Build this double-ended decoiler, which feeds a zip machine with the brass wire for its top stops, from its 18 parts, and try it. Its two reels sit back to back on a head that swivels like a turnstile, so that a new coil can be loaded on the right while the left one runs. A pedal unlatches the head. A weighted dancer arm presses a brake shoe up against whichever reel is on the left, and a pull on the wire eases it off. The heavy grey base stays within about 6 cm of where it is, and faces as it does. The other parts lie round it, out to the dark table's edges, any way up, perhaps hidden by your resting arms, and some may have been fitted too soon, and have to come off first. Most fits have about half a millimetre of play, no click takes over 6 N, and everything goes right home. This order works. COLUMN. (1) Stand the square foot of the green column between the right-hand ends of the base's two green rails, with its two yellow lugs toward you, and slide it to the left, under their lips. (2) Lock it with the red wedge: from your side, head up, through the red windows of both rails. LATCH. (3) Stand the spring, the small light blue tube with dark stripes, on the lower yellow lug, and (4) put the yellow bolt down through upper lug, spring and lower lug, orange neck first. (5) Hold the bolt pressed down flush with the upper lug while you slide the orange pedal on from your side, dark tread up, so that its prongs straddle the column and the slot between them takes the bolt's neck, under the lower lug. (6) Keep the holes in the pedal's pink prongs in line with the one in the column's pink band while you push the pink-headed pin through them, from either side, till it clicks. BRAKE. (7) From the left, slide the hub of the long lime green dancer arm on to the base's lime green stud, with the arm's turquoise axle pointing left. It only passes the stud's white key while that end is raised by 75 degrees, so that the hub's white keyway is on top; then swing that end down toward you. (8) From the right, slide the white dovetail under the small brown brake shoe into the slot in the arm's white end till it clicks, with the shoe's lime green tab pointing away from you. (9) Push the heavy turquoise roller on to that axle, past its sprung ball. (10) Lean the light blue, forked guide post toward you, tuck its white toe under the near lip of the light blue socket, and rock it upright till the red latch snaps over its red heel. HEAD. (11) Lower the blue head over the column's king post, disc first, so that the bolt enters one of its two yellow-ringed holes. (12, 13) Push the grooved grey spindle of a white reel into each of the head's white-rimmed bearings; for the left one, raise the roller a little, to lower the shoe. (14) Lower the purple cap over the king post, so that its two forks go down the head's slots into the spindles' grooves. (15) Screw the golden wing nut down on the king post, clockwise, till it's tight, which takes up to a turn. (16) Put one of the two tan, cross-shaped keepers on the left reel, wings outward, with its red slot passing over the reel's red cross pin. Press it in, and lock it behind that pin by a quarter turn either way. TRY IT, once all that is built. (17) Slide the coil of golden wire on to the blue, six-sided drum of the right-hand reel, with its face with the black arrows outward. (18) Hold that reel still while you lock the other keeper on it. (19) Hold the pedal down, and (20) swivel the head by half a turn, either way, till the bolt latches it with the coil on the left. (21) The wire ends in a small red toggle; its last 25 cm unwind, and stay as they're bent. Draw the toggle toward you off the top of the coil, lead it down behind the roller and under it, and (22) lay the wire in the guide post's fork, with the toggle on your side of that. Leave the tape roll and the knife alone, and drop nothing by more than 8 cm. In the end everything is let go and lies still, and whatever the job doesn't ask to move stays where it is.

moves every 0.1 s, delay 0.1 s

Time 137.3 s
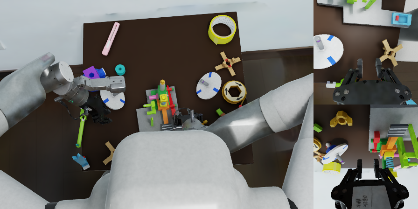C574 R523795328494587549401500488023e590692311 L462794324544588485518475405025e390696279

R531486508 L470490479504496496500
R521491506 L481493486503497498500
R521491506e525494483 L482494485503497496500
R525488506e531493477 L478492481505496494500
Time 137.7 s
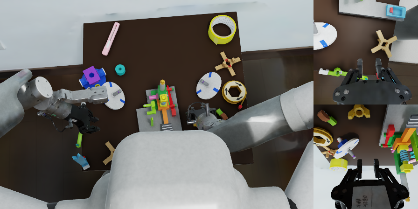C574 R532791331494587549401500487023e599686307 L453790317550586492521479404025e383690267

R530487507 L468494477505494495500
R519491506 L480496484503496497500
R521491506 L480498482503496496500
R525488506e525493473 L479497479506496493500
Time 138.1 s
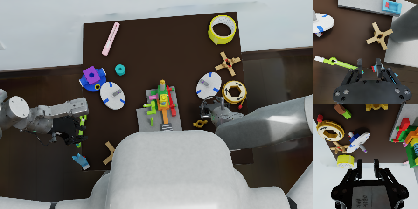C574 R542787333494587549401500488023e610682299 L445788310557582501525484404025e378683254

R531486509e528493466 L469500473505494494500
R520491506 L480500481503496496500
R521490506 L480503481503496495500
R526486508 L477504479506495492500
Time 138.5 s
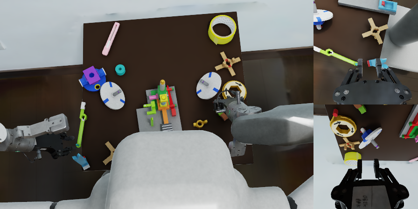C574 R551783336494587549401500488023e619679290 L437786303564576511529490405025e377677245

R532485509 L469509472505493493500
R519491506e512499477 L474515472505493492500
R506497502e506505488 L479522472505494491500
R500501499 L484523476504496492500
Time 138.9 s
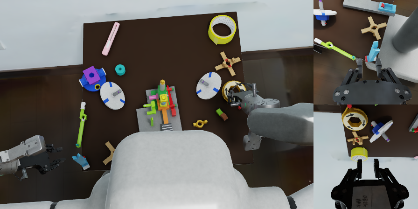C574 R560779339494587550401500488023e624676281 L428789294572564525536496407025e377676243

L496527485504496492500
L505529493505495491500
L509528492504496491500
L504519493501498495500
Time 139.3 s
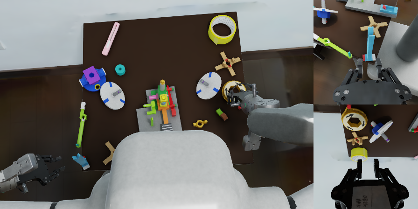C574 R560779339494587549401500488023e624677280 L427798289578551536542499409025e378687248

L505514497501499497500
L507512502502498496500e507521498
L509512502502498495500e508523497
L506509502502498496500
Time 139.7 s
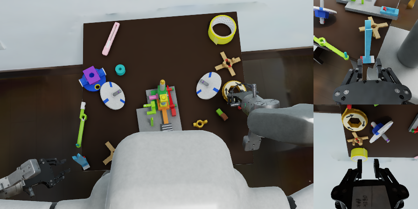C574 R560779339494587549401500488023e624677280 L430804289580545539544499410025e381696250

L505508501502499497500
L504507502502499498500
Re501503496 L504507502501499498500
Re501503496 L504506503501499497500
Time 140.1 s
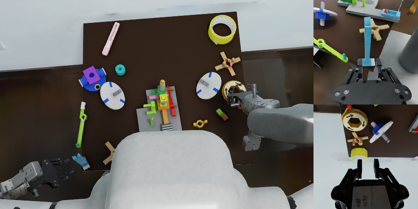C574 R560779339494587549401500488023e625677280 L432806290581540542546500411025e383703250

L505506501501499498500
L503505499e503507493
L501502500e501504493
L499501502
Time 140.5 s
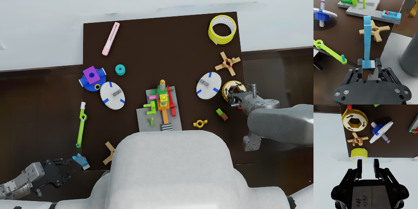C574 R560779339494587549401500488023e625678280 L433808290582538543547500412025e385706250

hold
hold
hold
hold
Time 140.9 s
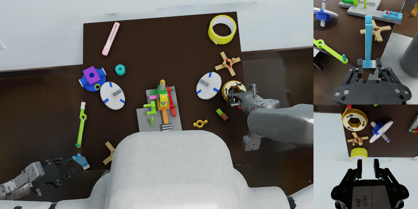C574 R560779339494587549401500488023e625678280 L433808290582538544547500412026e385706249

hold
L507504504
L512507507
L514505508501499499500
L511504508
L508504506
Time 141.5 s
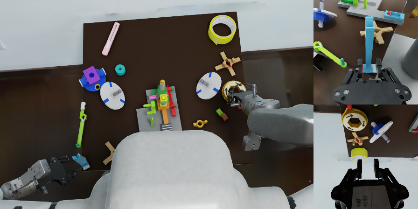C574 R560779339494587549401500488023e625678280 L438811293581538544548500412026e387709249

L505502504500499500500e501503493
L504501504e500502491
L506501503
L507502503
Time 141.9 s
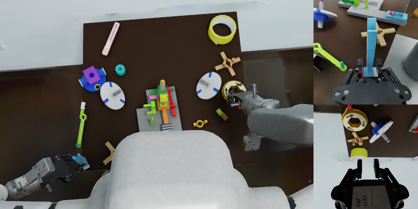C574 R560779339494587549401500488023e625678280 L439812294581538545548500413026e387710248

L508502504
L506501504
L503500503500500500474
L501499502500500500474
